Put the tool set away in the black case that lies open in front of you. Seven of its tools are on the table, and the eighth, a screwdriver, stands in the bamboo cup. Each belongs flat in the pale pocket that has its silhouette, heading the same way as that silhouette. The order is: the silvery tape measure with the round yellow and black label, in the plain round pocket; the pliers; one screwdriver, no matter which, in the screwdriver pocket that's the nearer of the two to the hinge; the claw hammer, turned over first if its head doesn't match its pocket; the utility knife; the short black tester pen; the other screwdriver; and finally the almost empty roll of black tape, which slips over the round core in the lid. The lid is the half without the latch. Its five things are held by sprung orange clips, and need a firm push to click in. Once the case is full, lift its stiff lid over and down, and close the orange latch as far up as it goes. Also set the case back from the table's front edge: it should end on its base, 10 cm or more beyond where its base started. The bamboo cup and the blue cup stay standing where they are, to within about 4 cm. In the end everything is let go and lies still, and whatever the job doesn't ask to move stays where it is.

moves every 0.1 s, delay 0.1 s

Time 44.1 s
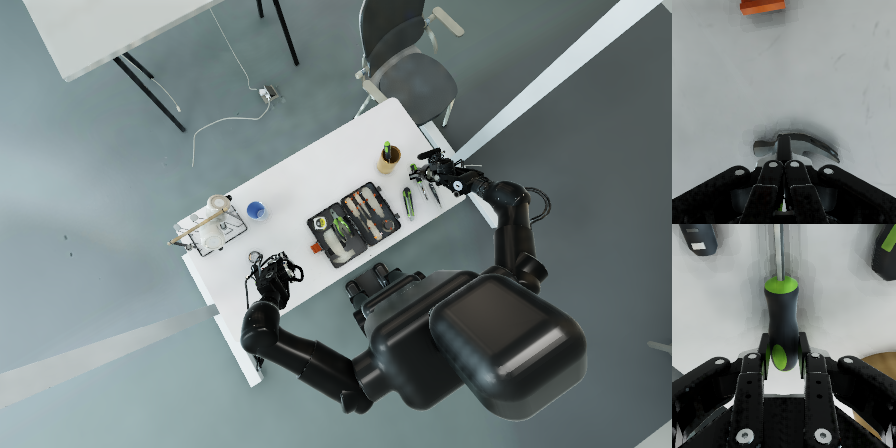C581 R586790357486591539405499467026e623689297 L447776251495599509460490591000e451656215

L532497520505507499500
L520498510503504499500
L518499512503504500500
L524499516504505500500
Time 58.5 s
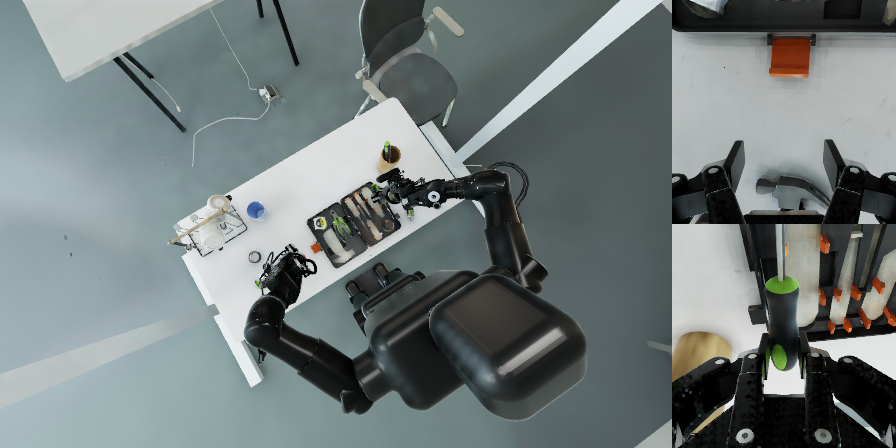C581 R537774327474591532412492453026e601678304 L455775258497599514445486583065e452656217

R471500491500498501490e470493498 L475501484496499501500
R464500487500497502490e464491497 L468502480495498502500
R475497495501497501490 L480502487497499501500
R478501493 L481502487497499501500
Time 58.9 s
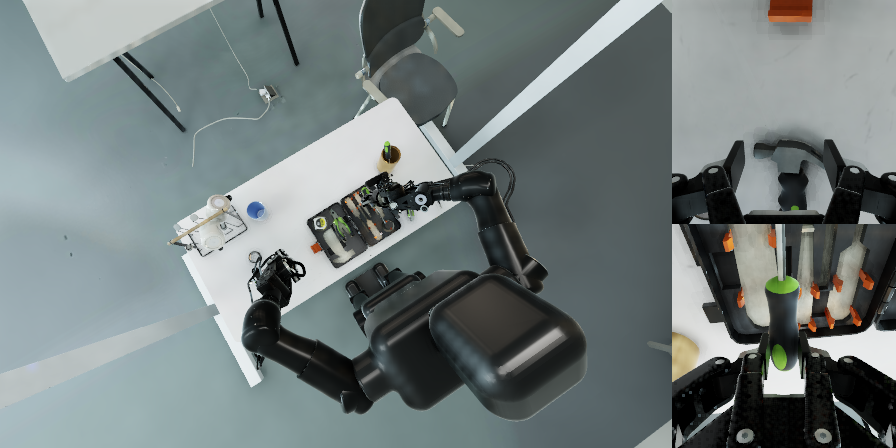C581 R526774324472591531414491450026e591677303 L445775251495599509445490583065e451656215

R476504491500498501490 L476503482495499501500
R470505485500497502490e470498491 L469504478495499502500
R481504490e475493493 L480503487497499501500
R483504495 L481502486496499501500
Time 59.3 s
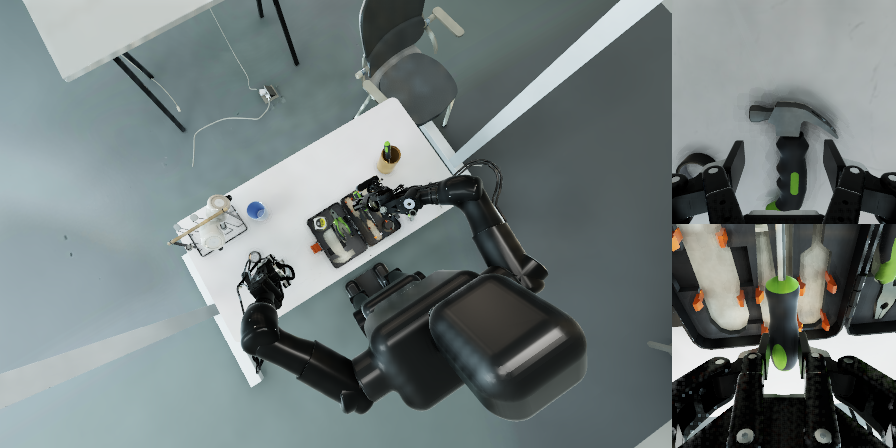C581 R518776320471591530415490449026e583678301 L436776245493600503444494583065e450656214

R486508496500499500490 L479502484496500501500
R488510492 L478503483496499501500
R490509493500499500490 L482503487497499500500
R494506495e489498495 L489502492
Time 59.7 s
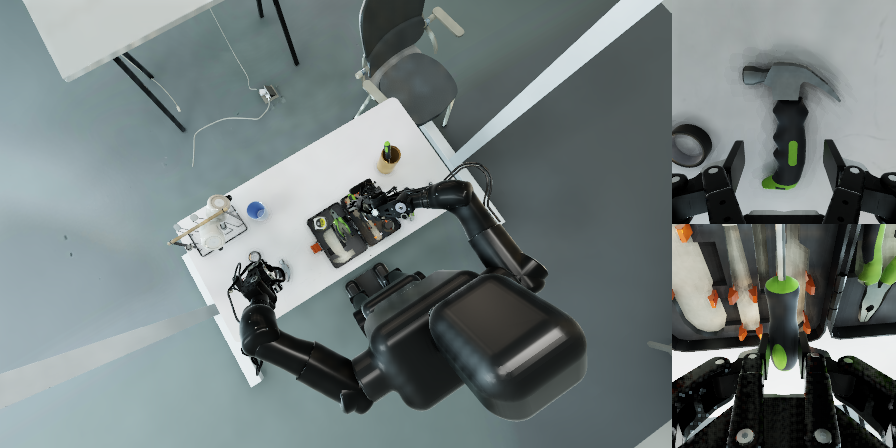C581 R513779318470590531415490448026e577679298 L427777239492600498444497583065e449658213

R497505497e491496496 L492502493498499501500
R496503501 L492502492
R497504500 L492502493498500500500
R499505499 L493501494
